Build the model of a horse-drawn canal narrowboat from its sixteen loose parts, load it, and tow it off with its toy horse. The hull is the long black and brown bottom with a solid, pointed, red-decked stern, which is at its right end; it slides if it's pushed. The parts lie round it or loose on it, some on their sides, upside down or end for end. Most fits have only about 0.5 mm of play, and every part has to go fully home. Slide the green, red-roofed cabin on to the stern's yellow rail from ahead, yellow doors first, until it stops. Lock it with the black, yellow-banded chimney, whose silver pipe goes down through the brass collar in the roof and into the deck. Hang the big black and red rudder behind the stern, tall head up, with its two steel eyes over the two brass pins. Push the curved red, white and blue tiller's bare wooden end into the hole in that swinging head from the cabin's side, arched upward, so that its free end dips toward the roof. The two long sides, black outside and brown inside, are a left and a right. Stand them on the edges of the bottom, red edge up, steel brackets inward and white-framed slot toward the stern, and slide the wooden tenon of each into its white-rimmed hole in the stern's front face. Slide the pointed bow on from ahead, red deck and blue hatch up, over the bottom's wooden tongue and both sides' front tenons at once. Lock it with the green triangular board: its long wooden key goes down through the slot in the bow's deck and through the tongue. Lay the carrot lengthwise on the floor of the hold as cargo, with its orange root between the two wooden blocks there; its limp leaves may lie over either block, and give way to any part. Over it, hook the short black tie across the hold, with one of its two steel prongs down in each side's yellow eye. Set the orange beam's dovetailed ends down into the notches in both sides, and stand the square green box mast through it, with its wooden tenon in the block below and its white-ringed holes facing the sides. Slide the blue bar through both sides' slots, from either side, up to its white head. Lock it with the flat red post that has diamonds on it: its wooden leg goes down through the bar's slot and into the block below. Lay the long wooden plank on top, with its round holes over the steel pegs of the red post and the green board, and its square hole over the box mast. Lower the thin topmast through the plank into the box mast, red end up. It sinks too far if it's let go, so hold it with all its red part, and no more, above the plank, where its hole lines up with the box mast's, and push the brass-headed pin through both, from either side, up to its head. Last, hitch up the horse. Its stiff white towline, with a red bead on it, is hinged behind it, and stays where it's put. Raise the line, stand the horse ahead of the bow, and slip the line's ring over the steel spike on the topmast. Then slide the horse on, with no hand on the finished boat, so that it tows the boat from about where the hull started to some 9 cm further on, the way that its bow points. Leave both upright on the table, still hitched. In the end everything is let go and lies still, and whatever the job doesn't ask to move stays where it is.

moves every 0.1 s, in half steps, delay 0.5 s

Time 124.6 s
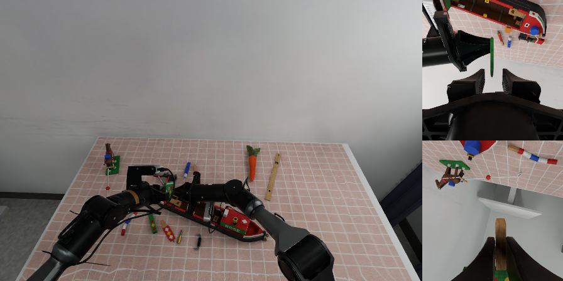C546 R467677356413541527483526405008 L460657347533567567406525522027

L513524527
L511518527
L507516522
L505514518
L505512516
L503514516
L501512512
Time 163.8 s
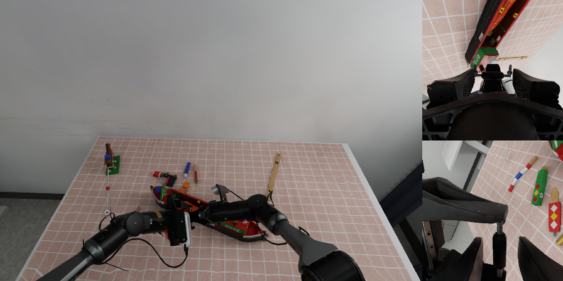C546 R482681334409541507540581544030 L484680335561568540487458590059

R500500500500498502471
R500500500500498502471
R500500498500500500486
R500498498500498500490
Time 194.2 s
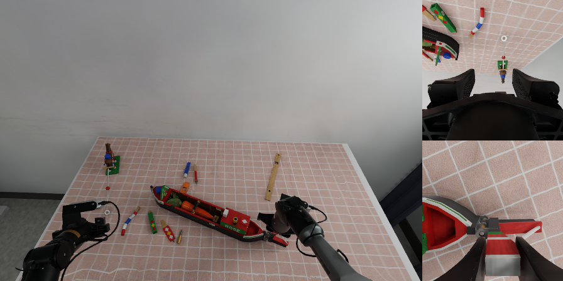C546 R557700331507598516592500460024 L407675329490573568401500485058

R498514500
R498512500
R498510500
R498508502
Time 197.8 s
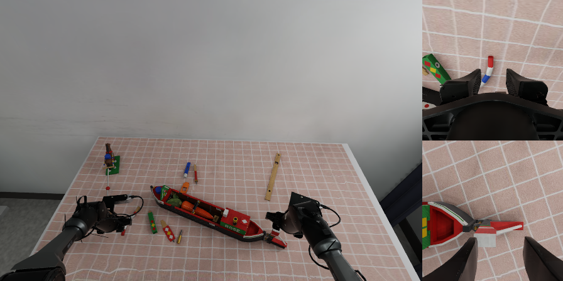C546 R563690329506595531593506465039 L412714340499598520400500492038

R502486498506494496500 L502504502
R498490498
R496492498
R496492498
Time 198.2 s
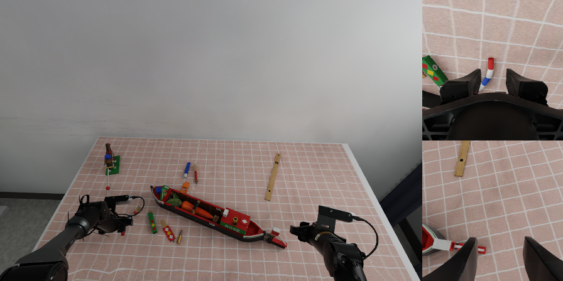C546 R578679324513577562597502477039 L412716340499598519400500492038

R498492498
R498494498
R500496498
hold
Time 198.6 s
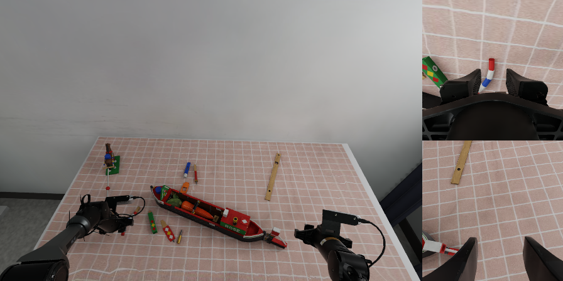C546 R579678323515574566598499479039 L413716341499598518400500492038

hold
hold
hold
hold
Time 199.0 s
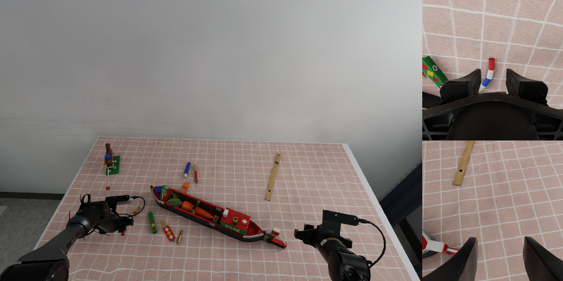C546 R579677323514573567598499480039 L413716341499598518400500492038

hold
hold
L502526504
L504552506
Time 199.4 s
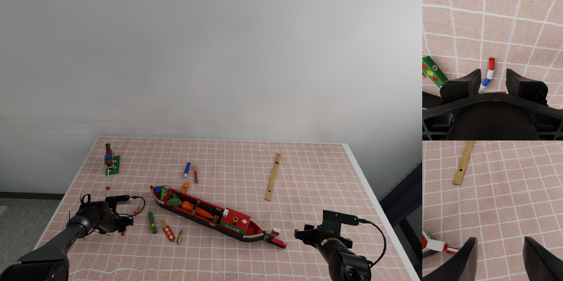C546 R579677323514573567598499480039 L413716341499598518400500492038

L504558506
L502554500
L502538498
L502528496
L502516494
L502510492
L502506492
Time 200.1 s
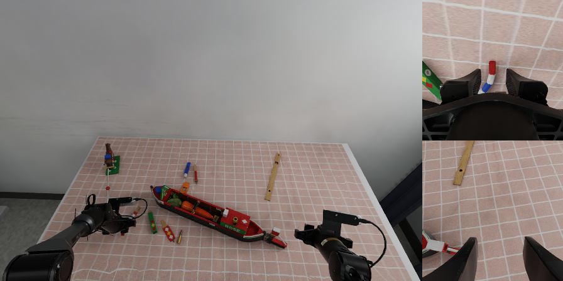C546 R579677323514573567598499480039 L413723342498598518400500493038

L502506490
L502506490
L502506490
L502504492
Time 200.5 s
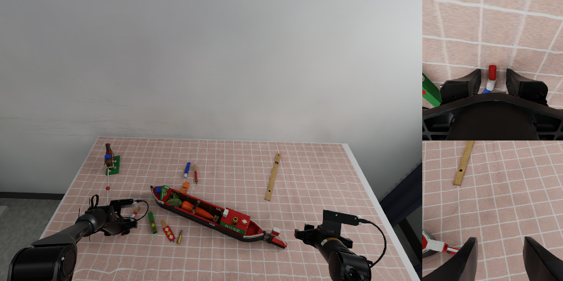C546 R579677323514573567598499480039 L413727343498598519400500492038

L500502496
L500502498500500498461
L500502498500500498461
L500502496500500500477
L498502496498500500489
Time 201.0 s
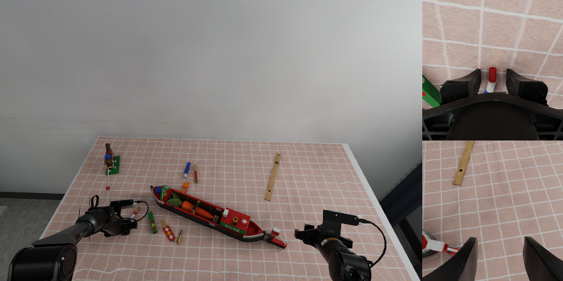C546 R579677323514573567598499480039 L413727342499598518400500492038

L498502496498500500489
L498502496498500500489
L500484498
L500468498500502500490
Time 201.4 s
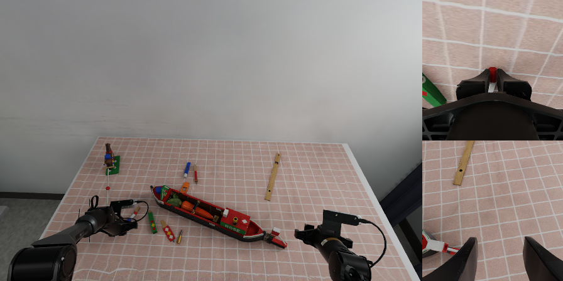C546 R579677323514573567598499480039 L413727342499598519400501492011

L500448498
L500430504
L499442512
L497460514506500502490
L497476512
L497480514
L497480514506500502490
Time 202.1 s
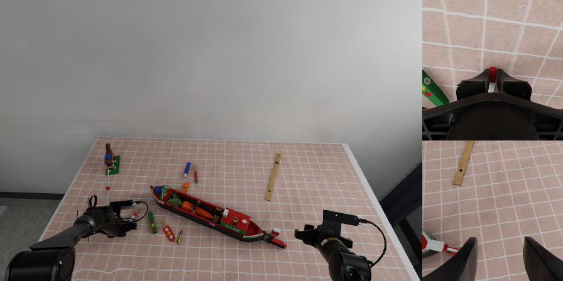C546 R579677323514573567598499480039 L414724340500599516400501492011

L497480514506500502490
L497484512
L498490508
L500496504
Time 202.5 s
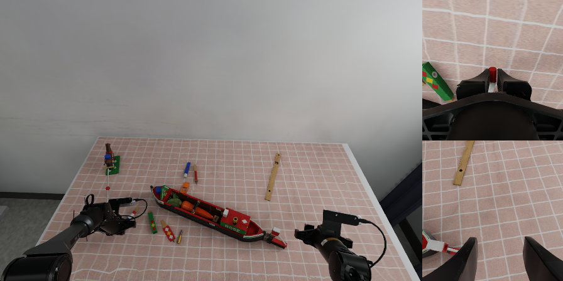C546 R579677323514573567598499480039 L414721340500599516400501493011

L500498500
hold
hold
hold
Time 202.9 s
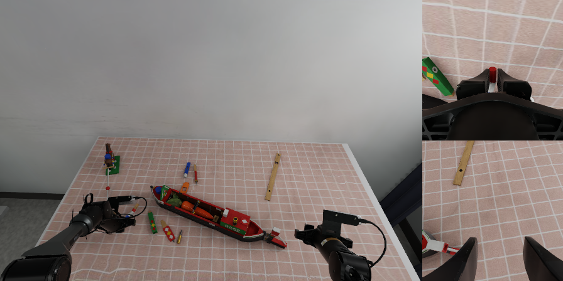C546 R579677323514573567598499480039 L414719342500598518400501493011

hold
R478506507499506518500 L510490509506516506490
R459512514498512536500 L521480517510534509490
R439516521495518554500 L533468526517548515490
R427518522491520563500 L542462532521558517490
R417520522485524569500 L550456536525564519490
R409520522484526573500 L554450535525570521490
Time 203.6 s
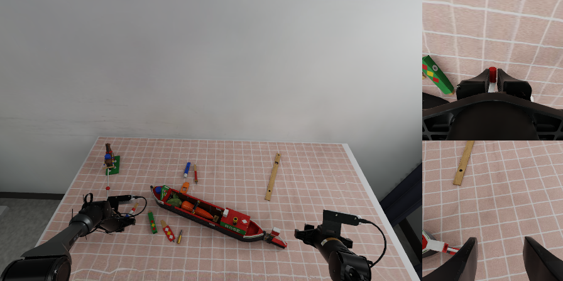C546 R579677323514573567598500480039 L414718342499598518400501493011

R403516521478528577500 L562446535527572523490
R399514519474530577500 L566442533529574525490
R397510515470530578500 L569440529531574524490
R396504511466530578500 L571438525531574526490
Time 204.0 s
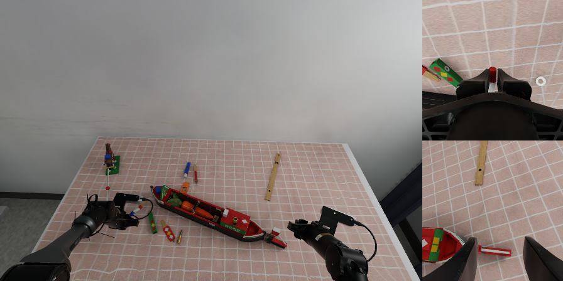C546 R570677326500576565592526470039 L419713345498597526402493518011

R396500509462530576500 L575436520531574526490
R394498507458530574500 L577434516533572526490
R394494505453528570495 L579432512535572528490
R396492503449526571495 L580428508537570528490
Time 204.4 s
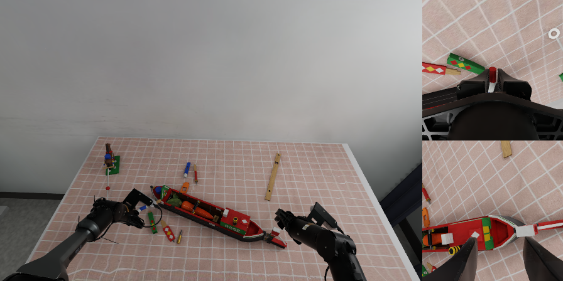C546 R555680329477578558568555452039 L428705349500592539419477553011

R398488501447526569500 L582426502537570528490
R398486499443524567500 L584424496539570528490
R400482497439524563500 L584424490539568528490
R402478495437522563500 L583422486541566528490
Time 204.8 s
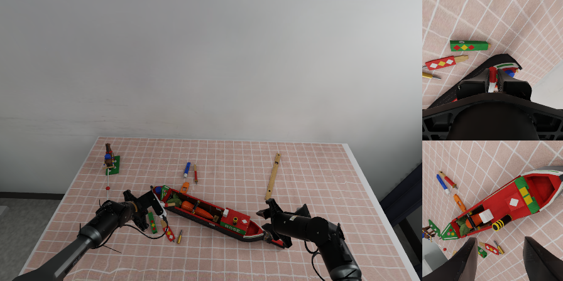C546 R538679332455574549531565431038 L440695352506585552451457576011

R406476493435520561500 L583420480543566528490
R408474493433518559500 L583420474545564528490
R412472494431516555500 L577422470545560526490
R414470494431514553500 L571426468543554524490
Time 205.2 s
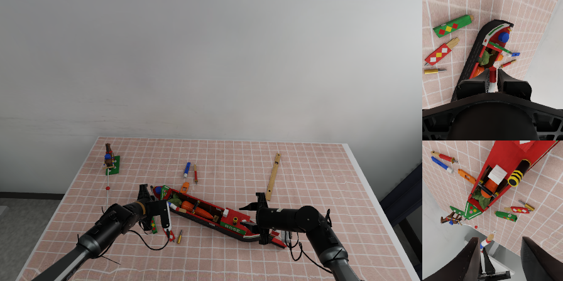C546 R523676333435565539497549413035 L452684351517576563491437577011

R422472494432512549500 L563432469541548520490
R430472493436510545500 L556436467537544518490
R438474495440506541500 L539456480527530511490
R444476495444504537500 L524474491514516503490
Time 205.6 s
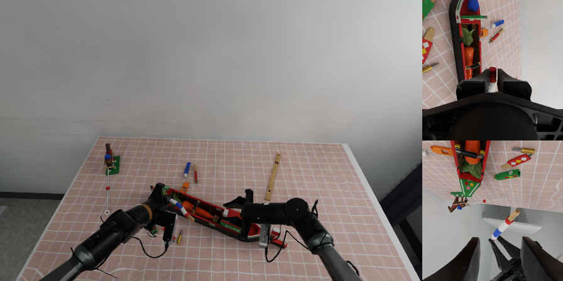C546 R508671334420552529474513404035 L465672347531565570528424558011

R462486494461502524500 L512488497506506500490
R478494491477500513500 L510492500
R488500491488498507500 L510492500
R492504492492496502500 L508492500
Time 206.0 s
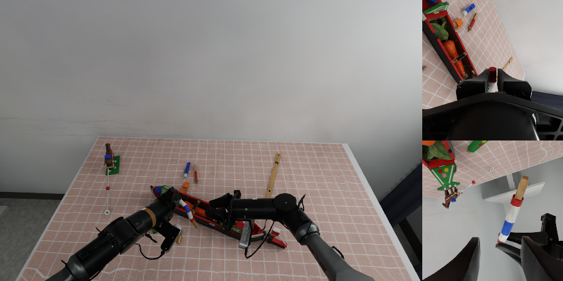C546 R496666335410538521467473409035 L474663342542555572550420531011

R492504492492496502500 L506494500
R492506490492496502500 L504496500
R494504492494498502500 L504496500
R496502494
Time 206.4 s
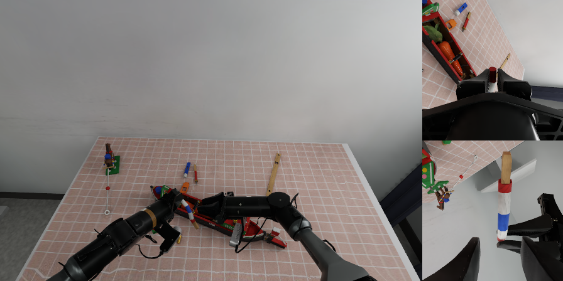C546 R491664335406530518469454417035 L476661341544553572553420527011

R498504496
R500504498
R500504498
R500504498
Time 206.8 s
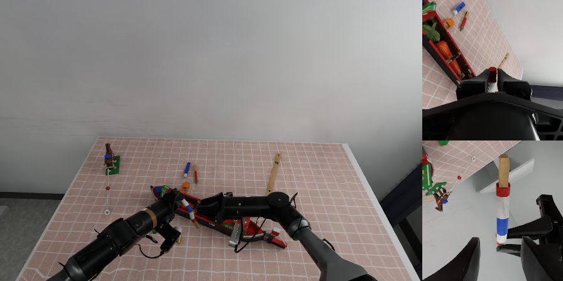C546 R491664335406530517470452417035 L476660341545552572553419525011

hold
hold
hold
hold
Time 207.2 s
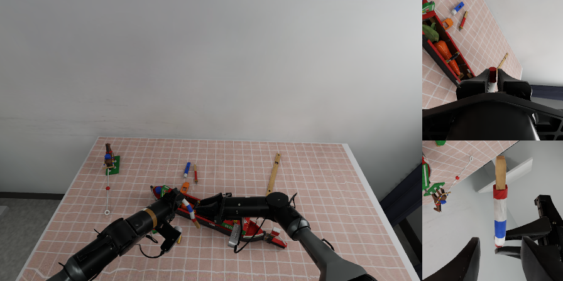C546 R490663334406529516471451418035 L477660341545552573553419525011

R484504503502500496494
R470508505504500492494
R464508510506502492500
R471506513508504492500
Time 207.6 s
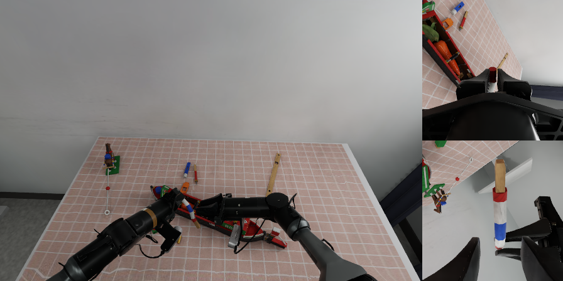C546 R490664334406529516471451418035 L477660341545552573552419525011

R479506513506504494500
R483504513504502496500
R485502513
R485500513
R489500513
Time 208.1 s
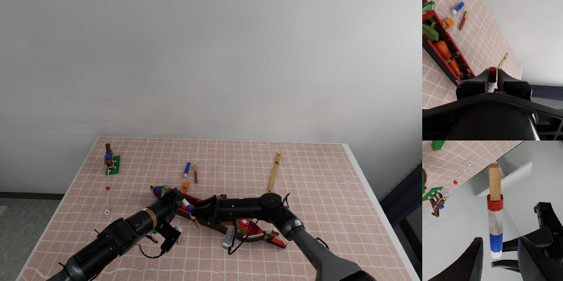C546 R485665333406531515470452418029 L477660341545552573552419525011

R489498513
R489498513
R493496512504504500500
R497494512504504500500
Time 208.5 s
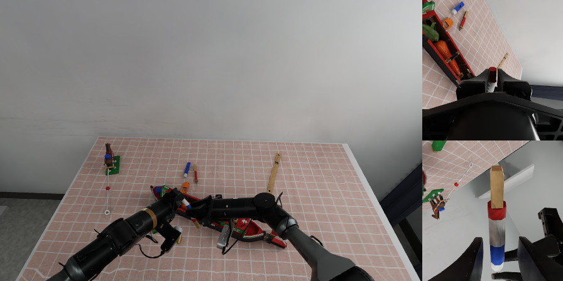C546 R482667334407533515470453417029 L477660341545552573552419525011

R498492510504504500500
R500492510
R500492510
R500492510
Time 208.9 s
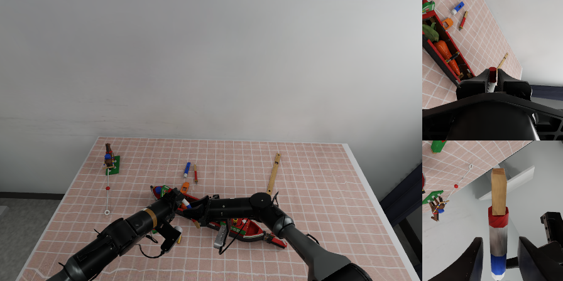C546 R480668334407534515470453417029 L477660341545552573552419525011

R500494508
R500496506
R500498502502500500471
R500500500502500500471
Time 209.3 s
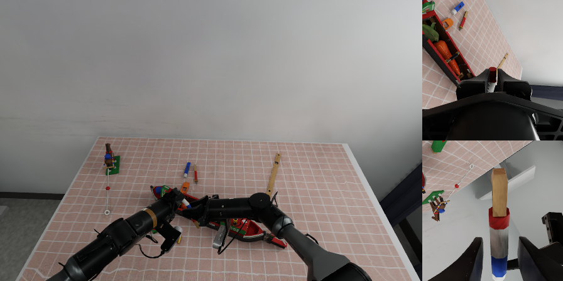C546 R480668334407534516469453417029 L477660341545552573552419525011

R500500500502500500486
R500500500500500500490
R500500500500500500490
R500500500500500500490
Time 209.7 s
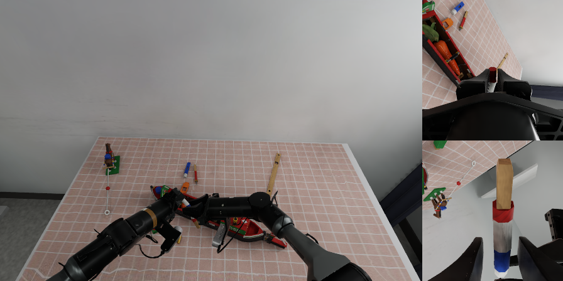C546 R480667336407534517468454417022 L477660341545552573552419525011

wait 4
L498502502500500500514
L498502504500498500513
L487490487500498500509
L478480467
L468476460498496498500
L460480462494492496500
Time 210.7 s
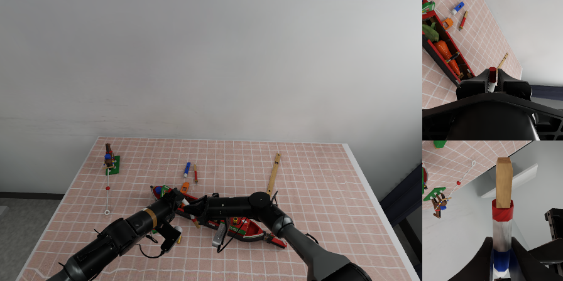C546 R480667336407534517468454417011 L477660341545552573552419525012

R528504509513494483490 L447500483485480489500
R557508515526490467490 L438516501479470483500
R593532523529488446490 L427528514473458473500
R620552528527488435490 L421534516468452468500
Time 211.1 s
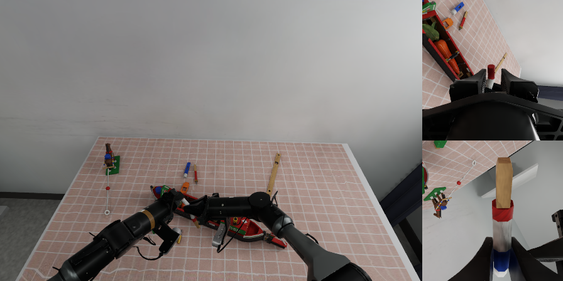C546 R480667336407534517468454417011 L475657339546551573551418525022

R631570524517490431490 L415536514468444460500
R637582519509492431490 L410536510468440458500
R641586509501496436490 L408536507468438454500
R642586503495498438490 L408536503470438453500
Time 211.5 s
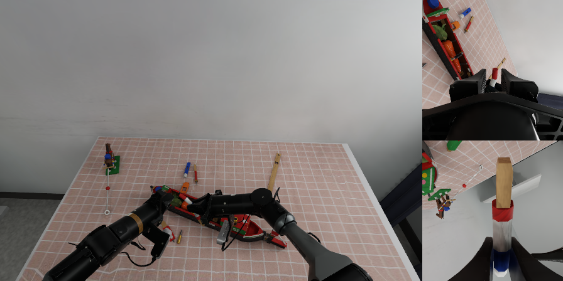C546 R484668338411542517467465413011 L468655337541552575542416535022

R638582495489500442490 L412536496472438451500
R634580487485500445490 L416536494474438451500
R613572484486502455490 L417536488476436451500
R593566481486502463490 L419534486478436451500
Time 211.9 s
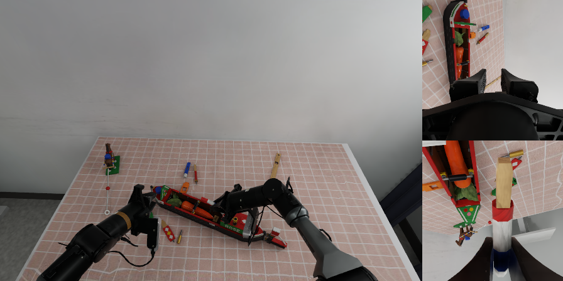C546 R504679342430569518464487408011 L454659340529556578508418556022

R559568483489502477490 L421534482479436449500
R533572488491502488490 L425534478481436449500
R520552493496502494490 L429534473483436449500
R514530499 L433534471485436449500
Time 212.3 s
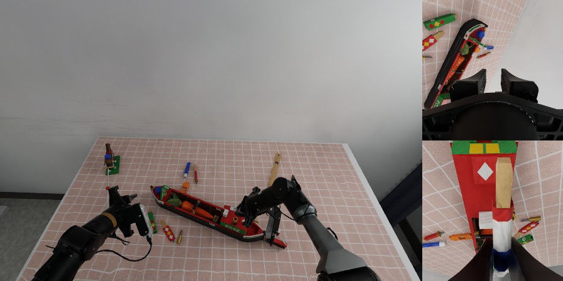C546 R525691342454587515462496408011 L439663341517561578466430562022

R510512502 L434534469487434449500
R508508500 L438534467487434449500
R508508498 L444532467490438452500
R508508498 L452530468492444454500
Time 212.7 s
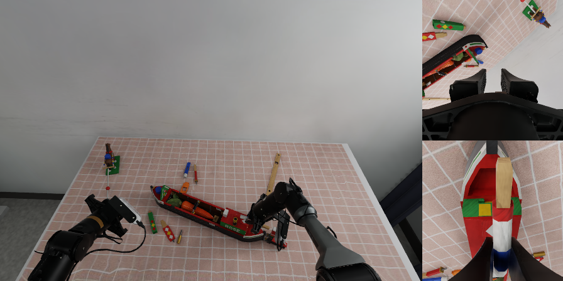C546 R533700339464593510461495408011 L426667339506565576428450548022

R508508496 L458528470494450460500
R506506498 L464526470496454462500
R504504498 L479520477497470476500
L491516486497484486500
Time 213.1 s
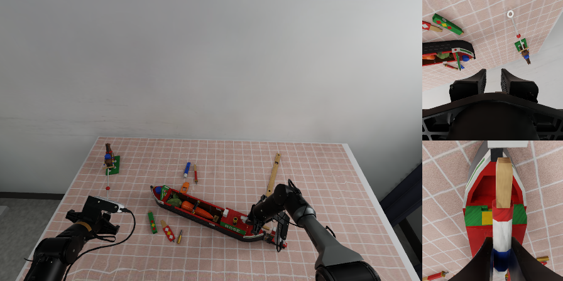C546 R534702340464593511461496408011 L415671334496569572405476518022

L500512492498494494500
L500510492
L500510492
L500510494
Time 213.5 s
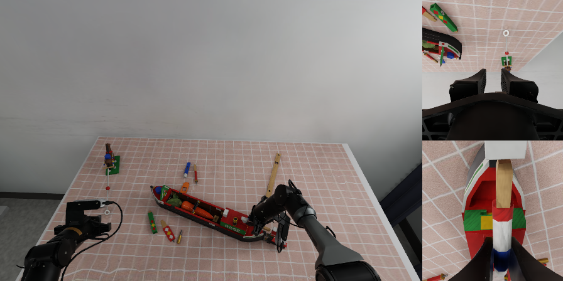C546 R535703339465593510460495408011 L408674331491571569401497490022

L500508494
L500504496
hold
hold
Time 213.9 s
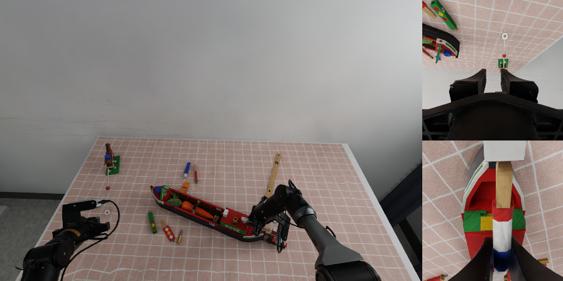C546 R535703339465593510460495408011 L408675330490572569401501485022

hold
R504498500
R508496500500500498490
R508496500
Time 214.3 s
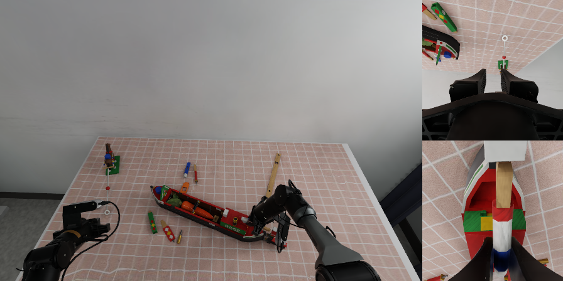C546 R535703339465593510460495408011 L408676329491572568401501485022

R506496502
R502496502
R500494502
R500494502
R500494500
R500494500
R500496500
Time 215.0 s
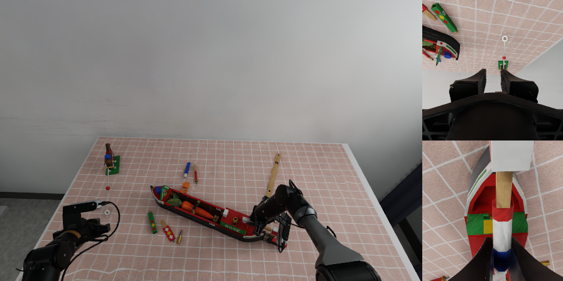C546 R536703340466593510460495408011 L408676329491573568401501485022

R500496500
R500496500
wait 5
R500500498
R502500494500500502490
R504500494
R508502492
R507506490
R511506489
R510506492
